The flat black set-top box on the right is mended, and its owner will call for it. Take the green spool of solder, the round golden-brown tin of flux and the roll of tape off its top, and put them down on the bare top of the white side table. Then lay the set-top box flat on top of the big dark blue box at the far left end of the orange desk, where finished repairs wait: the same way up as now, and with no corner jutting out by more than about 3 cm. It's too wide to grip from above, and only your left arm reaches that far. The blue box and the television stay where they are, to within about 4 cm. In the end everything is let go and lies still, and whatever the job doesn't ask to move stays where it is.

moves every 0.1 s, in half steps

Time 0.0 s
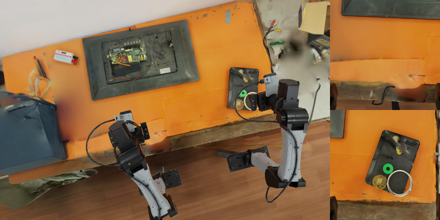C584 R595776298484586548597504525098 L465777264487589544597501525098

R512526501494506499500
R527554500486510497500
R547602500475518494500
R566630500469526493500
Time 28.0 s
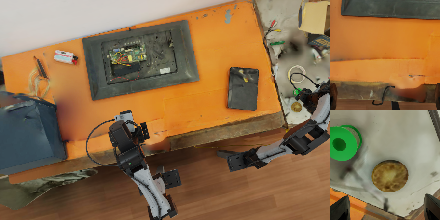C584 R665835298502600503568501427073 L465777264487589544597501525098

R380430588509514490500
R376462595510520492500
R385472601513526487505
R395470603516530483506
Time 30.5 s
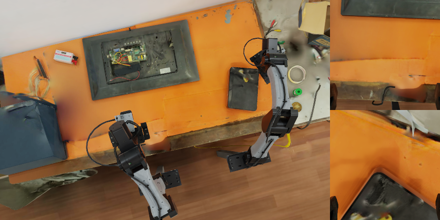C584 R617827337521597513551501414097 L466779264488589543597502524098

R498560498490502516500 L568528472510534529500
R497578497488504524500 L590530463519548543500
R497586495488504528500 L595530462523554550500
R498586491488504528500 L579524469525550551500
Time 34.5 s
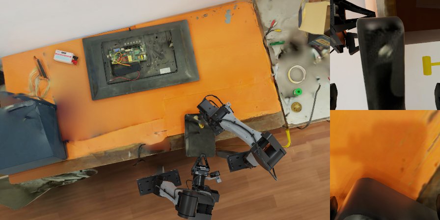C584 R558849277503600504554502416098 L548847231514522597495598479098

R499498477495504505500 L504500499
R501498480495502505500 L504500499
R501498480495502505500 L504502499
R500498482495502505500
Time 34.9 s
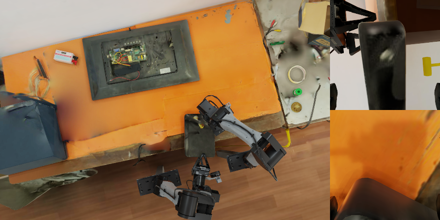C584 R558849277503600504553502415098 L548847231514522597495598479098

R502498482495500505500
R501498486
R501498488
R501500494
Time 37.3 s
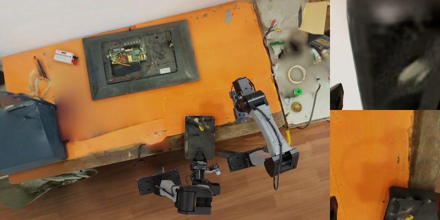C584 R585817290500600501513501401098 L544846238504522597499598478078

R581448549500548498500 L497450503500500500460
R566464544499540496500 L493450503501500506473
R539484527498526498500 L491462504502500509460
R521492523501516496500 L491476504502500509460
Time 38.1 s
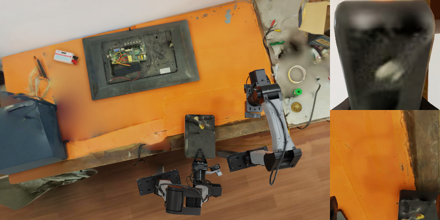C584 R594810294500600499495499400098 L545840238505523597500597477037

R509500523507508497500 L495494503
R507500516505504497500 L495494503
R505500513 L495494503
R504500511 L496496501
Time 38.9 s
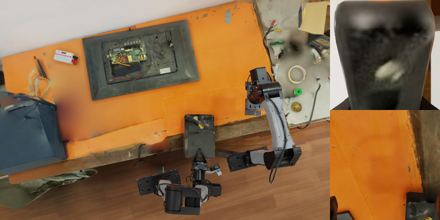C584 R595810297502600501492501400098 L544840238504523597497597477037

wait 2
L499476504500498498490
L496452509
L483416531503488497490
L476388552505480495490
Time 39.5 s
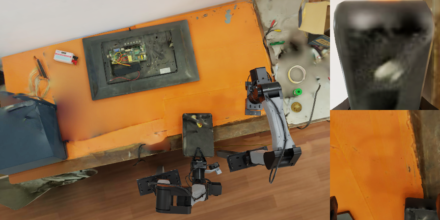C584 R595810297502600501492501400098 L541834241500526597499597474037

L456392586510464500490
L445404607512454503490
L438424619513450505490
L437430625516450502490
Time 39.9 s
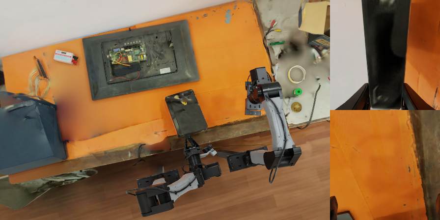C584 R595810297502600501492501400098 L527823258471523593499597475016

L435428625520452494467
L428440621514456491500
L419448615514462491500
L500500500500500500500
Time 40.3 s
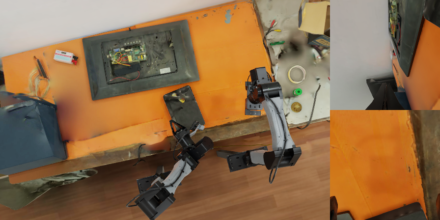C584 R595810297502600501492501400098 L508816273441516579500598480000

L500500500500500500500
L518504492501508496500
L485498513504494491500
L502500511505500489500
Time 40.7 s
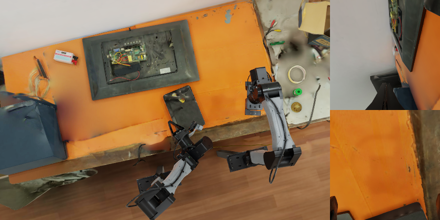C584 R595810297502600501492501400098 L508816272440515579496597478000

L514500509505506487500
L516500510505506487500
R477504503502482500500 L530502494505514485514
R451508507504462499500 L545502482506522483509
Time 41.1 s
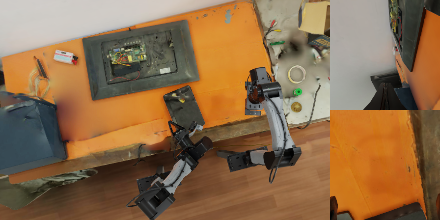C584 R594810297502600501495501400098 L509816271442515580496598478006

R406516516509426498500 L567504458504534480522
R373522525513398497500 L579508442502542482514
R353526532515378497500 L586512427500546482528
R350526540519370496500 L584516420497546485519
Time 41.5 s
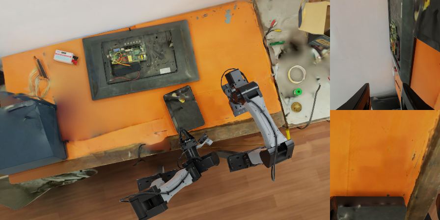C584 R573814298501600504544503410098 L522816261464517592497598480037

R347526543521366497500 L593516408497550485534
R344524545521364497500 L601508400500554482524
R342522544521362499500 L603514400501556480536
R340522544521360499500 L591522408499556479524
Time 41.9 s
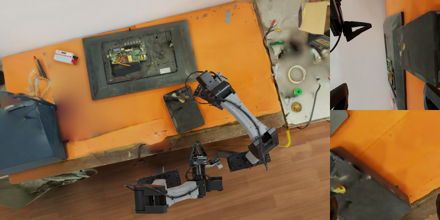C584 R546819302497599511591508459098 L540818244498519598496598480082

R339524540521356499500 L569536432498542481522
R338524537521354497500 L557548449499532485510
R341524534521356497500 L549576466499516487505
R343524530519360498500 L547600472498508489500
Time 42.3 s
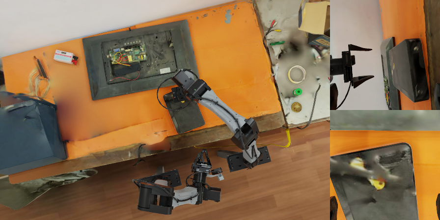C584 R524822306490598515598507519098 L546825237514519597494598481097

R372520522515380497500 L537610482497504487500
R399516512511400496500 L525604491497500479500
R439512498505426495500 L519576496496500474500
R459508493500446498500 L522560495496500474500
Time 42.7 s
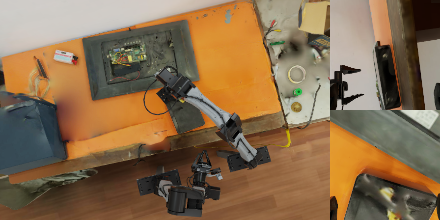C584 R506825310484597517576501565098 L548843235514519597489598482097

R476508486496466499500 L522532495495500476500
R485508486496478501500 L517516496496500481500
R487508487496486501500 L513506497497500485500
R487508487495490503500 L511504496499502487500
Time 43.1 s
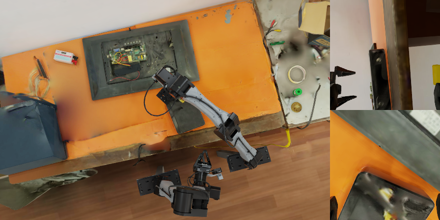C584 R505825310484598515567499574098 L550846235515519597496598481097

R486508489495492503500 L507506497498502491500
R484508490495494503500 L505506497
R486508491497496503500 L502506498
R489506493 L502504498
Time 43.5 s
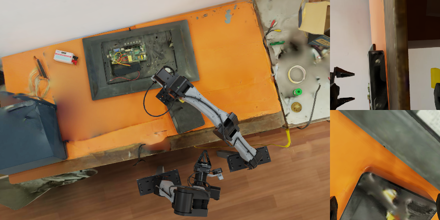C584 R504826308483598513566501576098 L551846235516519597500598481097

R495502495
hold
hold
R500496502
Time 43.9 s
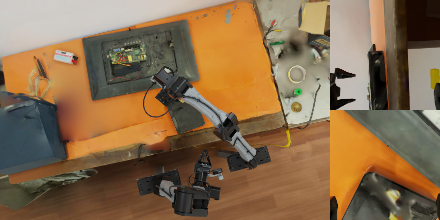C584 R504827308483598512565502576098 L551846235516519597500598481097

R502494502
R502492502
R502492502
R502490502
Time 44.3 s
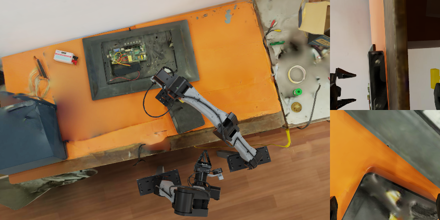C584 R504828308483598512565502576098 L551846235516519597500598481097

R502490502
R502490502
R502490502
R500490502
R500490502
R500492502
R500492502
R500492502
R500492502
R498514498498498498500
R497538493495496493500
R498566491491496488500
R496592489487496485500
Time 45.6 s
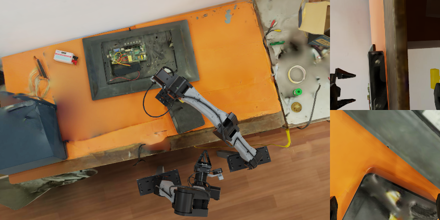C584 R503828308483598512565502576098 L551846235516519597500598481097

R498606489486496482500
R501614486484496480500
R501604486486496482500
R503590486487496485500
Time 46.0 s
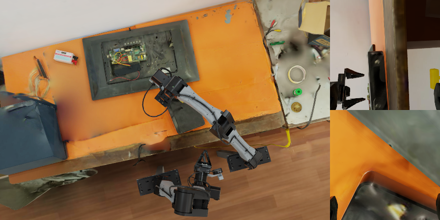C584 R503837308488599508565502576098 L551846235516519597500598480097

R508572481489496485500
R516560475487496485500
R525558463486498482500
R536560451484498480500
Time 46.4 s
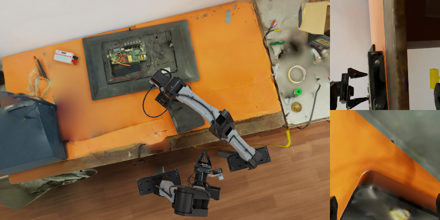C584 R505842305493600504565501576098 L551846235516520597500598480097

R540552441487500483500
R536528442494502492500
R542512432495504497500
R545510426496506499500
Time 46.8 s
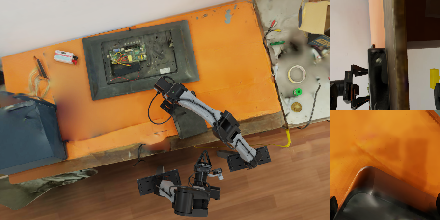C584 R512846297498600501565500576098 L551846235516520597500598480097

R548514423498506500500
R549516421496506499500
R547518420496506499500
R549520421496508499500
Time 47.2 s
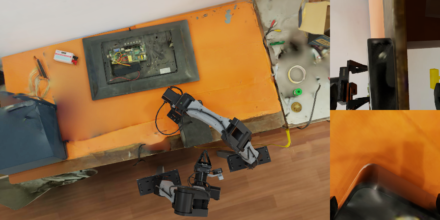C584 R520845286497600502566500575098 L551846235516520597500598480097

R551520421496508499500
R553520422495508497500
R544520434495508495500
R535522444493506494500
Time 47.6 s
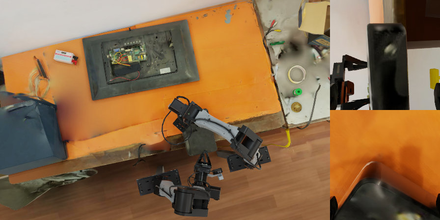C584 R526845277495600503568501573098 L551846235516520597500598480097

R525524463493506494500
R521524472491504494500
R517524477492502492500
R517524477492502492500
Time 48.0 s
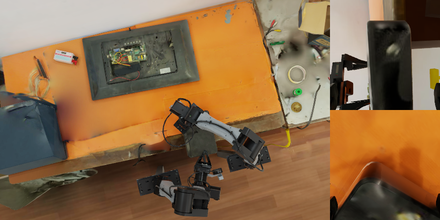C584 R527845276494600504569501572098 L551846235516520597500598480097

R517524477492502492500
R517524477492502492500
R517522477492500492500
R517518479492500492500
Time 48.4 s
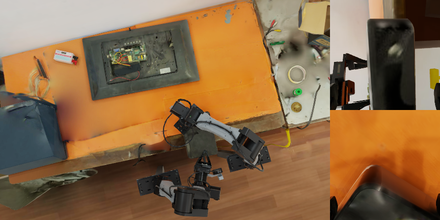C584 R528846274495600504570501572098 L551846235516520597500598480097

R514514485492500492500
R509508490495500495500
R505508495
R505508497
